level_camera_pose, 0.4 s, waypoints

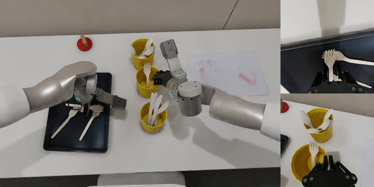R 70 749 382, -25 71 65, 94 2 34, 5. L -201 837 279, -14 99 2, -13 0 -99, 23. Camera 852, 0 93 38, 100 0 0
R517687346475571565594502534005 L450709320486599502487500401023

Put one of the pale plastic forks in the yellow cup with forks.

R518687346475571565594502534000 L450708320486599502487500401000
